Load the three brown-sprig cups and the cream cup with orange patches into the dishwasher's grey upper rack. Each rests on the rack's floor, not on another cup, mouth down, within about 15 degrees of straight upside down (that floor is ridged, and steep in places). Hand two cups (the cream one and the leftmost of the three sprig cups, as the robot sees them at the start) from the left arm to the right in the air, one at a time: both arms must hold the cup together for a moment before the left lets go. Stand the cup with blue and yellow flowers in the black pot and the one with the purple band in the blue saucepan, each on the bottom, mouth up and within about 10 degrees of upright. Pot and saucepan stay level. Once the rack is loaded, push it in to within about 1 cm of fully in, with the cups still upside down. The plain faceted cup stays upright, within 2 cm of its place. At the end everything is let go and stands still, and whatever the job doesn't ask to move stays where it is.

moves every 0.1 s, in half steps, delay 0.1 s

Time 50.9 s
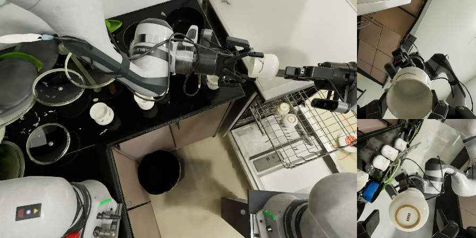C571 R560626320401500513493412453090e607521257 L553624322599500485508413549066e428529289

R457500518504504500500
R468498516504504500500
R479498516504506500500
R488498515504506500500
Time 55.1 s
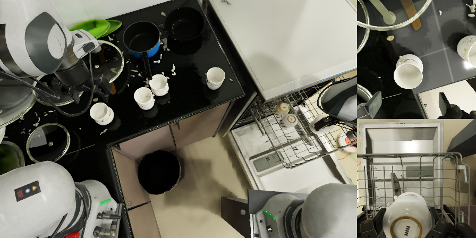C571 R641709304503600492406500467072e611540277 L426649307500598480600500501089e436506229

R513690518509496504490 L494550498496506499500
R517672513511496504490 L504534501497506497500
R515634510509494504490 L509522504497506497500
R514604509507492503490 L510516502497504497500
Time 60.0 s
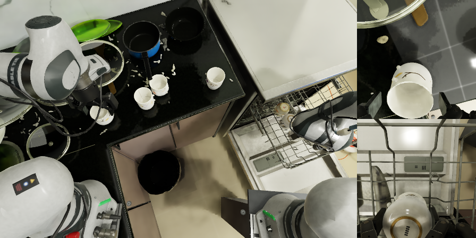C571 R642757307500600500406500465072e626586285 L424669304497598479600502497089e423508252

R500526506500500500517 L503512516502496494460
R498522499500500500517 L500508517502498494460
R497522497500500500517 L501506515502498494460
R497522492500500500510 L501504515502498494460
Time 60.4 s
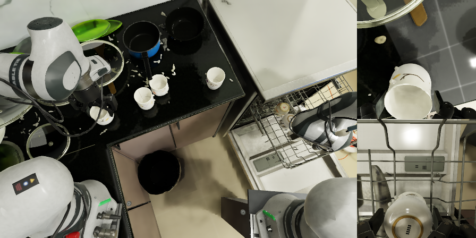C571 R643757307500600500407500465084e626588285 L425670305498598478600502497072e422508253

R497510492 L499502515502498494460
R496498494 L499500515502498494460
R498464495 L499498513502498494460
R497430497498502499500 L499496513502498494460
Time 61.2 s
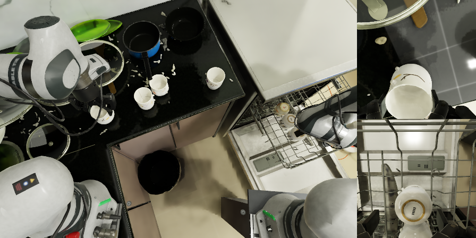C571 R644744309502600500406502465089e623574285 L425669305500598479600500499066e424508251

R490298481481502499500 L506388502500502496490
R492296476481502499500e404308455 L515362506500504494490
R495298468484502498500e402318437 L551362511497502484490
R494300466487500499500 L584372517495500473490
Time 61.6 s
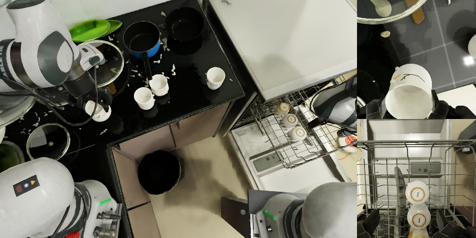C571 R645716309504600493406502466089e614548281 L427656304502597476600498501066e431506239

R485306466491498507500 L631404522491496456490
R480312469493498512500 L663432527486492441490
R454326480498498529500e448378367 L685454531481490433490
R430338493503498544500 L694464535476488427490
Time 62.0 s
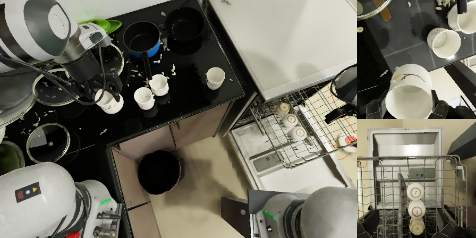C571 R644689306503599489406499467089e603527268 L445641305519594472598481504066e436506229

R395356512510498564500 L698470541475488424490
R373368525516496577500 L701472546473488424490
R361378533521496585500 L700472548474488422490
R362382544524496590500 L701472550473486424490
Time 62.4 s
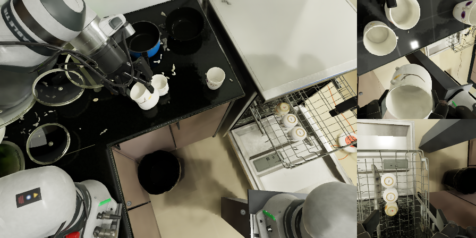C571 R628668306473596491409472469089e597515253 L474636307550579465586452514066e432506239

R362384553524498590500 L700472552473486424490
R367386559526498591500 L700472552473486424490
R368386561526500591500 L702470555473486424490
R370386562526500591500 L701470557473484424490
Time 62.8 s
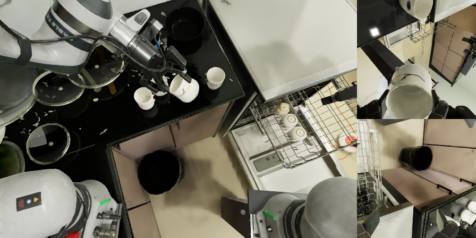C571 R606651309434575499430438465089e597512247 L503631310575553460564428527066e427510257

R372388563525500593500 L700472560473484424490e487602681
R373390563527502593500 L697474562473482424490e498620681
R387402562524502588500 L680480562477482429490
R401410559523504581500 L662488563479482437490
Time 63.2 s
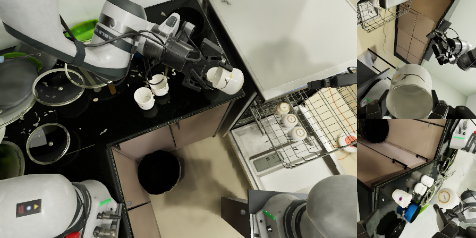C571 R583634314408540505462417459089e600514250 L533624313590519460536415540066e426520277

R432432551519504563500 L620498560483484449490
R457446546516504549500 L587502559487486461490
R485466539514504531500 L549508553491486473490
R504476536512504519500 L523508547496488483490
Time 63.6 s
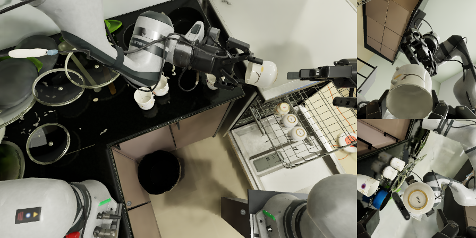C571 R570625317401511507487412455089e604518254 L552622315593495463515414548066e429532292

R514482531510504512500 L506510541500490489490
R517484530509504510500 L499508536500490494490
R517486528510504508500 L499510532500492494490
R515488527510502508500 L498510529500492496490
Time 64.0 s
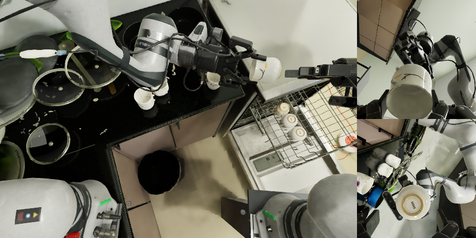C571 R569623318401508507490412454089e606519256 L554621318593491464511414550066e429536295

R514492525508502507500 L495512524500492496490
R509498516504502506500 L495512519499494497490
R505502508 L495508513
L496504505
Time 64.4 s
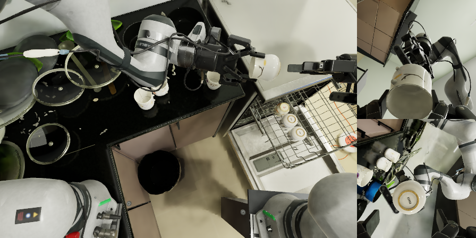C571 R571622321400504509492413451089e608521256 L554623320594489467508414550066e428538297

hold
L499496497
R496496499 L500496496
R498496499 L500498496
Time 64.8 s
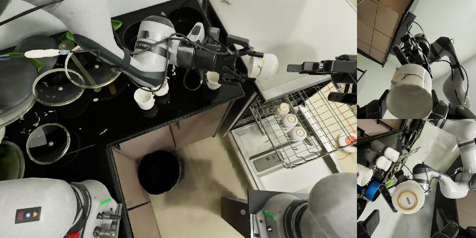C571 R571623322400503509493413451089e609522257 L553623321594488468507414550066e428539297

L499498497
hold
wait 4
R497500497
R497502497
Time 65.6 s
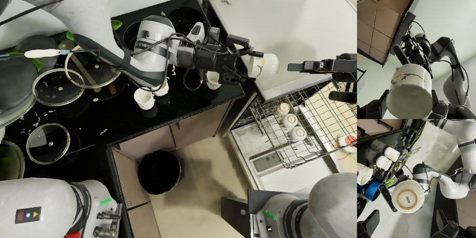C571 R571622322400504509492414450089e608521257 L553623321594488467507414550066e428539297

R497502497
R497504497 L500500496
R497502497 L500502496
L500502496
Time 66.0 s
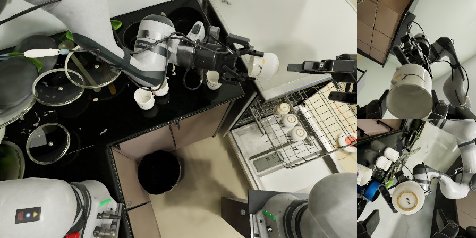C571 R571622321400504509493413451089e608521257 L553622321594489467507414550066e428538297

hold
hold
hold
hold
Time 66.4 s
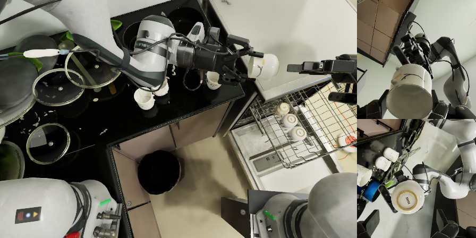C571 R571622321400504509493413451089e608521257 L553623321594489467507414550066e428538297

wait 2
R491506501
R480510501501498498500
R459516502
R439522503501498496500
R428522503
R426518502
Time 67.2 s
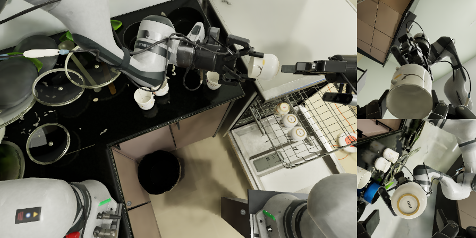C571 R565623322400504508493412452089e606521257 L553623321594489467507414550066e428538297

R434512501504498495500
R442508501506500496500
R457506501506500496500
R470504501505500498500
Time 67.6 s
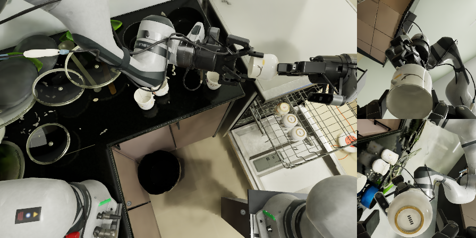C571 R556625322400504508492412453089e603520259 L553623321594489467508414550066e428538297

R482504502
R491504501
R497504501505500498460
R497504501505500498460
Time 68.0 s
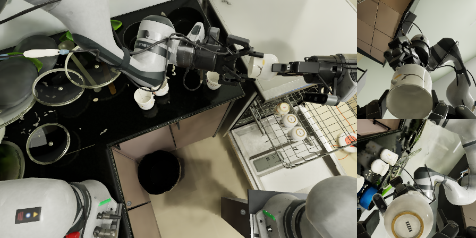C571 R553625322400505507492412453088e602519259 L553623321594489467508414550066e428538297

R499504502505500498460
R500504500505500498460
R502504501505500498460
R502504501505500498460
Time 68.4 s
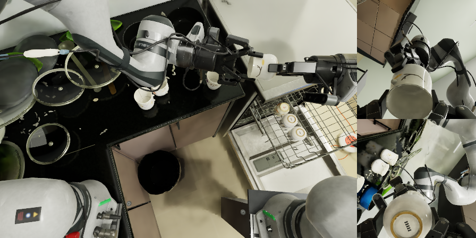C571 R553625322400505507492412453073e602519258 L553623321594489467508414550066e428538297

R502504501505500498460
R503504499
R503504499
R502504501
R502504501 L503500499500500500523
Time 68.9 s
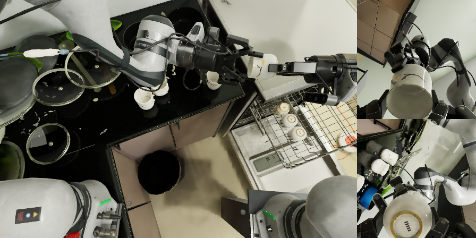C571 R553625322400505508492412452073e602519258 L553623321594489467508414550066e428538297

R502506501 L503500499500500500523
R502504501 L503500499498500499523
R501496498 L502500501500500500516
R514492492494500504490 L485500505500500500507
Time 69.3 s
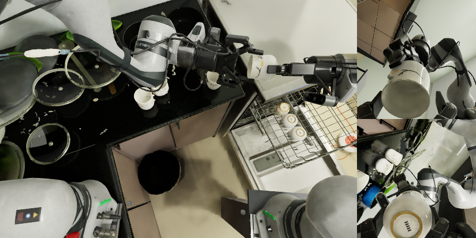C571 R553627322401508508489415449073e602519258 L554623320594489467508414550085e429538297

R529494492495500502490 L469500510
R565506482492498493490 L441504514507502503500
R597520475490498481490 L417506516513504505500
R632542467487498461490 L409514515527512514500
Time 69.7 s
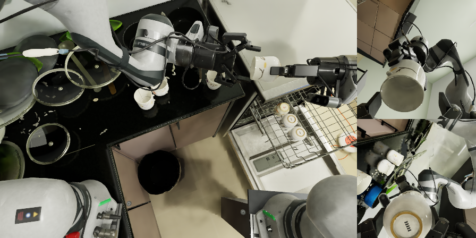C571 R557628321401510508487415449073e603519257 L551622322594490467508413549089e428537296

R655560462483500444490 L410518511540518524500
R663572459481498433490 L433524507554524533500
R662576456480498424490 L455528506566528540500
R658578455478498421490 L471536508575530545500
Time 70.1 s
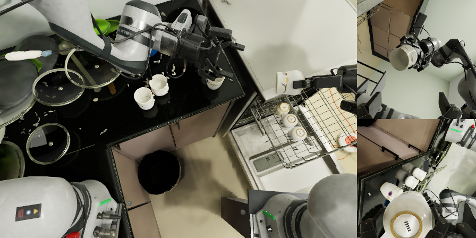C571 R579639315408537507464419453073e603516252 L540625325591505459520408533089e426532292

R656580456477500419490 L481542512579532547500
R651584450477502419490 L482544513579532547500
R648586447477502419490 L478546518579532545500
R646588446478502421490 L473546520579532545500
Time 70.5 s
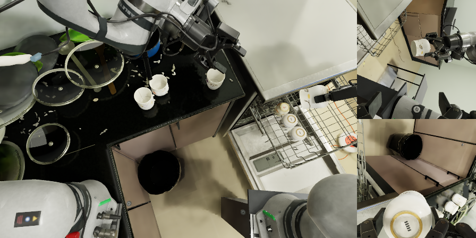C571 R605653309432573503433439459073e599513248 L539628326579541455543410494089e432524282

R646588446478502421490 L470546523577532544500
R646588446480502422490 L466548521577532544500
R648590447481502420490 L464548521575532545500
R631604453482502429490 L461548517575532545500
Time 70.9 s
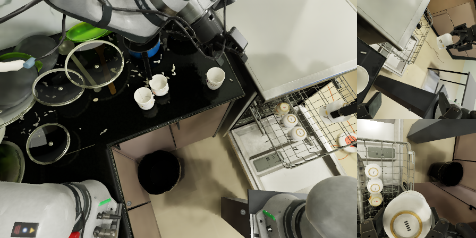C571 R629666302469595495413469463073e598513248 L538633330561572466556431454089e437518273

R616618460484504436490 L461548519574530547500
R581646473487504455490e561584615 L461548519573530545500
R558668481490504469490e567612639 L462548520571530544500
R533690491493504485490 L461562524561526538500
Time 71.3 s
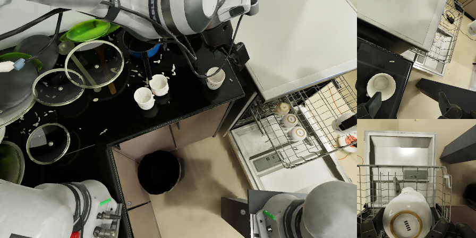C571 R644681296500600491407497464073e602519257 L535638333538592490559467426089e442515266

R525706497495502492490 L460574528550522532500
R522710500495502496490 L459590529533516521500
R522712498 L460602532520512514500
R522704491498502499490 L468596528510508508500
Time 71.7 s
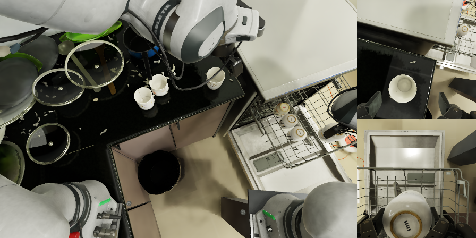C571 R646705294504599490407500464073e612536273 L531644337524596511555496416089e445515263

R523696485 L478586524504508506500
R526676478502504501490 L489564513501506503500
R527660474 L495546507501506503500
R525624479 L499532504501506503500
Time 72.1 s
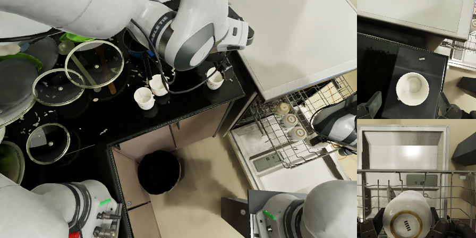C571 R647729292504599491407500464073e621558282 L528652340523596513554499416089e447518268

R523596485502500501490 L499528502501506503500
R517562494 L499526502501506503500
R512540496 L499528502501506503500
R510526497 L499526502
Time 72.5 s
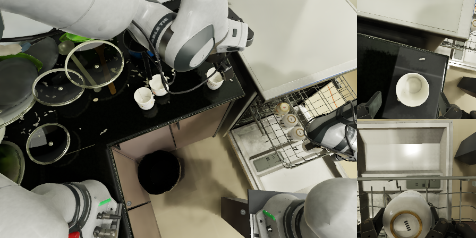C571 R649741290504600492406501466073e626570283 L528653340522596514553500415089e448518268

R506518496 L499522502
R505516493 L501512503
R504518491 L503504503
R504516489 L503496503
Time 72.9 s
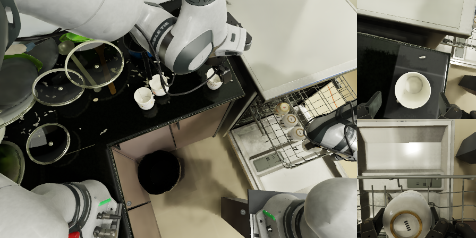C571 R649742291504600493406501466073e626572283 L528657340522597513552500415089e449520270

R505514491 L501494503
R505508493 L498496499
R504504495 L497498497
R503498497 L497498497
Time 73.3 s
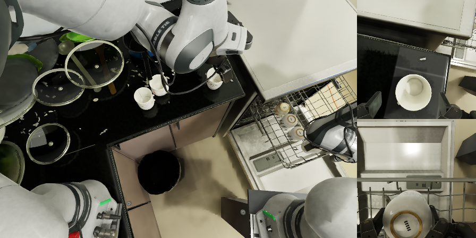C571 R649744290503600492406500465072e627574282 L528656341522597514552500415089e449520271

R503496499 L497498497
R501496498 L497498497
R501496498 L497498497
R499496497 L497498497
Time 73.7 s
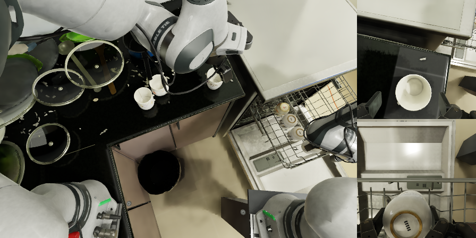C571 R650744290503600492406501465072e627574282 L528656341522597514552500415089e449520271

R499496497 L497498497
R499496497 L497498497
R498496499 L497498497
R498496499 L497498497
R500496500 L497498497
R500496500 L497498497
R500496500 L497498497
R500496500 L497498497
L497498497
L497498497
hold
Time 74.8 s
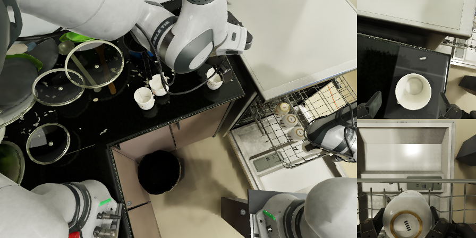C571 R650744290503600492406500465072e627574283 L528656340522597513552500414089e449520270

hold
hold
hold
hold
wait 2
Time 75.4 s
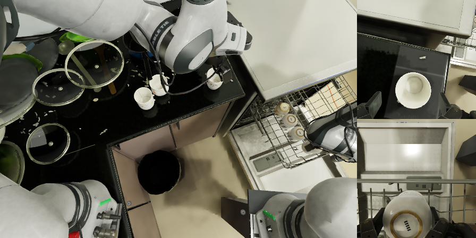C571 R650744289503600492406500465072e627574283 L528656340522597513552500414089e449520270

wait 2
R499508504 L504508501
R499516504 L504514501
R495536507 L507530503
R494556511 L511548504
R495574513 L513560505
R496586516 L515568510
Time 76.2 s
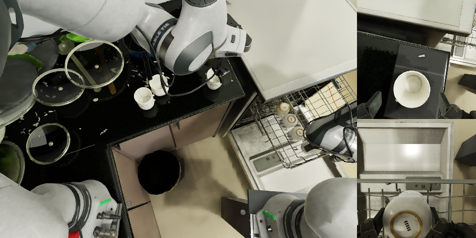C571 R649745289503600491407500464072e627575283 L527658339521597512552500414089e449520271

R501586515 L516566515
R501580513 L515564516
R503568514 L516552519
R503556514 L516542519
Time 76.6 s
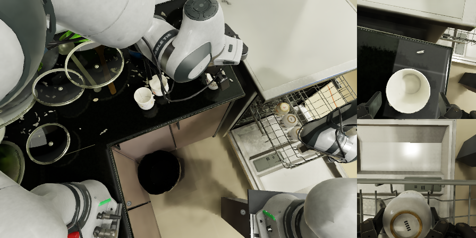C571 R648753289503599490407499464072e627582284 L527666338521597512551499414089e452523274

R501542513 L518528520
R501532513 L518518520
R499526508503502499517 L517512517503498497460
R497524503503502499517 L517508517503498497460
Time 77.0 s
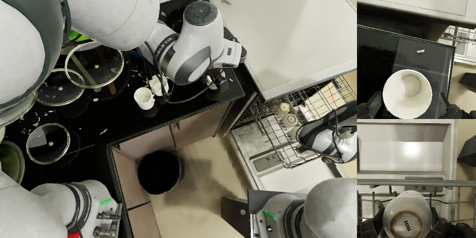C571 R649756290503599491407500464072e627586284 L527669338521597511551499414087e453525276

R494524498503502499517 L515506516503498497460
R493524495503502499510 L512506513503500497460
R493510497 L510504512501500498460
R494496500 L509504510501500498460
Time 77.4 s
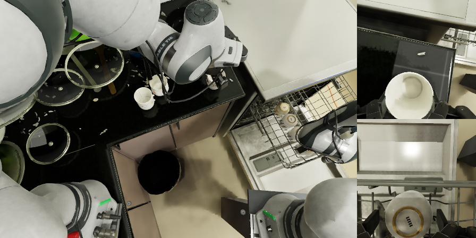C571 R649757289503599490407500464089e627586284 L528669339521597512551499414066e453525276

R497460501 L509500510501500498460
R499422502 L509500510501500498460
R512384492506498500460 L507492509
R520356480508494501460 L504486506
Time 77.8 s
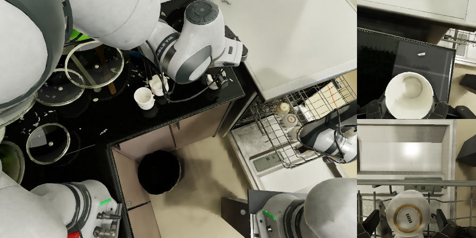C571 R649752289503599491407500464088e627581283 L528668339521597512551499414066e453525276

R539366455518478504460 L503460503
R554386431525466507460 L500434500
R568434410536450512460 L494396500
R577476405546442515460 L487368501500498500490
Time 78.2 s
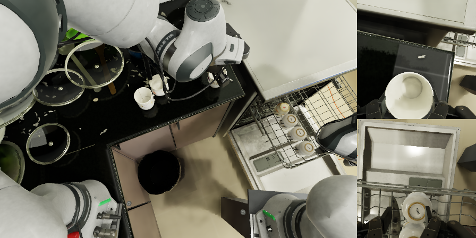C571 R655734284503600496411501454052e633566273 L529665340522597513551500414066e452524274

R567522429548446514460 L460368515500492500490
R560552459547456511463e612586232 L436380527500488500490
R546580498538470506473 L397418547500482500490
R531600531528482504483 L369452564497476501490
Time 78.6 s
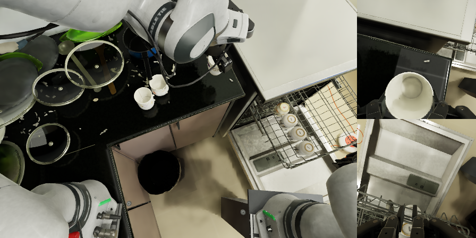C571 R664733268494599514425504434013e651566239 L525647344522597515556500417066e446517267

R517596551521490501493 L351478576497472501490
R508584559515494501500 L346492585497470501490
R508560548511498500500 L347496588498470499490
R511540532507498498500 L351494589498470499490
